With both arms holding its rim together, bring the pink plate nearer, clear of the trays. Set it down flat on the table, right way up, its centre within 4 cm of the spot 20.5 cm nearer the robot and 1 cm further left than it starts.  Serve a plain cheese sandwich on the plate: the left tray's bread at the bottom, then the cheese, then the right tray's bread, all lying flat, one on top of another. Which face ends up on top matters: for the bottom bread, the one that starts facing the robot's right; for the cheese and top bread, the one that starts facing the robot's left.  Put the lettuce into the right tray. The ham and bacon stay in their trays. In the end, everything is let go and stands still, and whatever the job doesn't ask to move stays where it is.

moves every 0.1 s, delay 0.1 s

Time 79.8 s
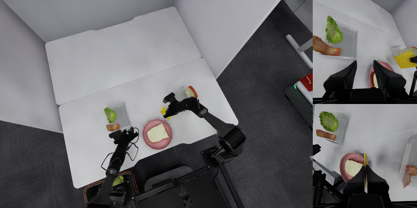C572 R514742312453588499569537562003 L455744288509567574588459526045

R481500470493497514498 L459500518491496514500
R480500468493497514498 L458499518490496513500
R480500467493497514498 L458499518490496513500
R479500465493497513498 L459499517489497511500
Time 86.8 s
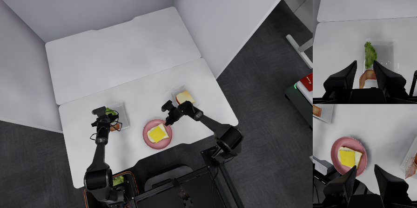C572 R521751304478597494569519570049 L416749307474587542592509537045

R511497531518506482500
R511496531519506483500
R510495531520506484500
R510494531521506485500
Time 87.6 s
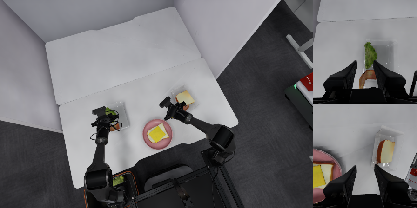C572 R530751321517593534574465558049 L416749307474587542592509537045

R506495529523503489500
R504496521517502492500
R504498516514501493500
R504500513512500493500
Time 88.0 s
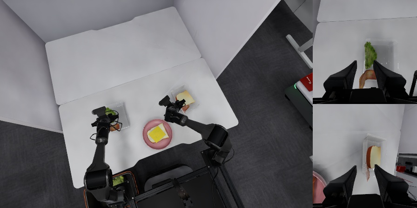C572 R532751328526583549571449548049 L416749307474587542592509537045

R503501512512500493500
R503501511511499494500
R501500508508499496500
R501500508508499496500
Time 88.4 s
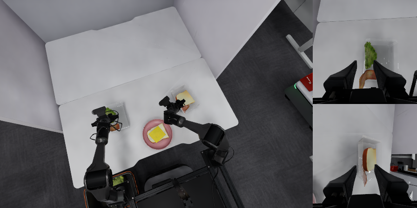C572 R534752331532576557567439543049 L416749307474587542592509537045

R500501508508499496500
R501502508509499495500
R500501506507499496500
R499499504505499497500
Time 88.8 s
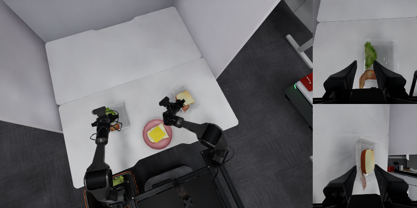C572 R535753333536570562564433538049 L416749307474587542592509537045

R498497503503499499500
R498497502
R498497502
R498497502
R498497502
R497497502
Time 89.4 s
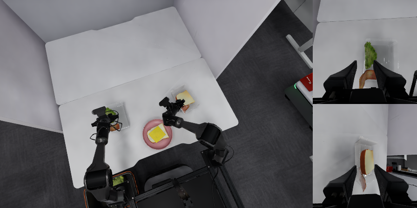C572 R535754333536569563563432538049 L416749307474587542592509537045

R498497501
R498498500
hold
hold
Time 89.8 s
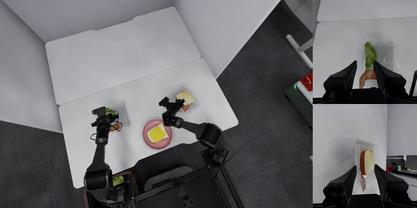C572 R535753334536568564563432537049 L416749307474587542592509537045

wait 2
R501503506
R504508510
R504508510
R503509511
R502509510
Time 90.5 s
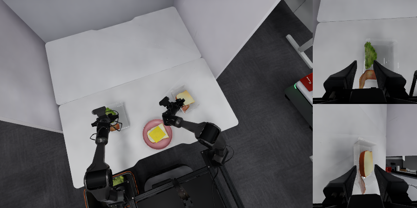C572 R536755336537567565562431537049 L416749307474587542592509537045

R502510510
R501508509
R501507508
R501507508
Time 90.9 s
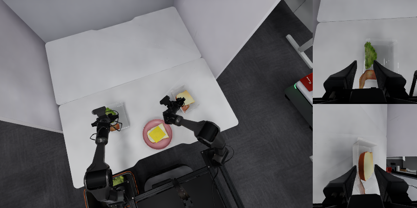C572 R537757338537567564562431537049 L416749307474587542592509537045

R500506507
R500507506
R500506506
R499505505
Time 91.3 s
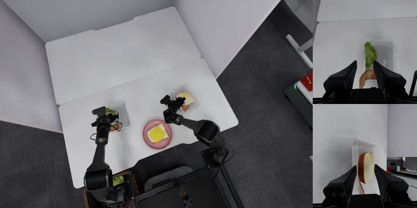C572 R538758340537567564562431537049 L416749307474587542592509537045

R499504504
R498503503
R498502503
R498502503
R498502503
R498502503
R498502503
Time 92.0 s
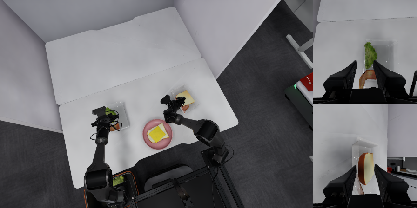C572 R538759340537567564562431537049 L416749307474587542592509537045

R498501502
R498500501
hold
hold
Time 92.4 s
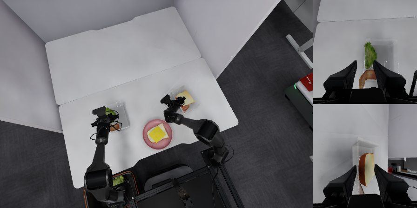C572 R538760340536568564562431538049 L416749307474587542592509537045

R501499501
R502499502
R502498502
R502496501
R501494500
R501493499
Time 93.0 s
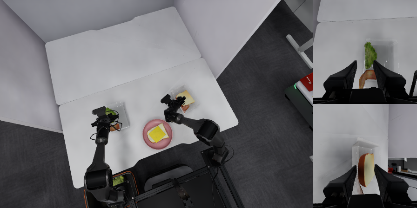C572 R538760341536568564563432537049 L416749307474587542592509537045

R502491500
R503491501
R505491501
R506490502
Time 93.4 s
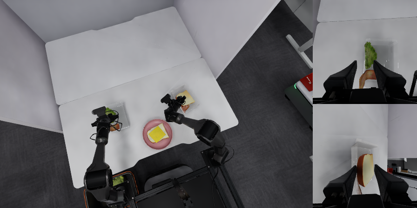C572 R538758341535568565563432537049 L416749307474587542592509537045

R506490502
R507490501
R505493500
R504495499
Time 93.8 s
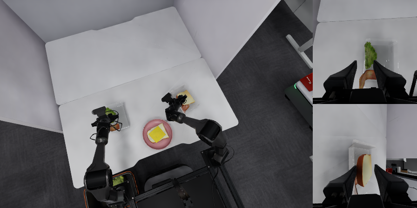C572 R539756342535567565563432537049 L416749307474587542592509537045

R503497498
R503497498
R503497498
R503497498
